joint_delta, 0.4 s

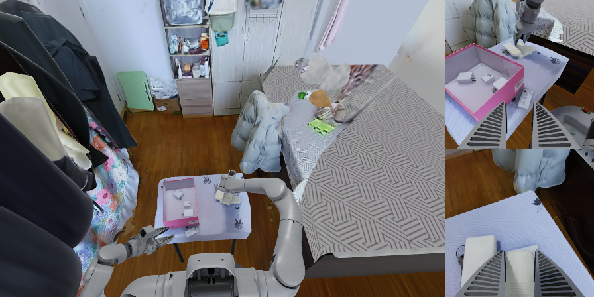R joints 44 -20 -129 -83 161 9 -52, 654 -121 40, 45 -16 -88, -35 -94 -1, 49. L joints 112 37 -48 -149 -30 38 -47, 318 231 163, 53 -55 -64, -73 -69 -1, 45. Camera -120 -16 1281, 68 -4 -73, -4 -100 1

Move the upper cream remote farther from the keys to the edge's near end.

R500500500499500502500488 L501500500500498503498501
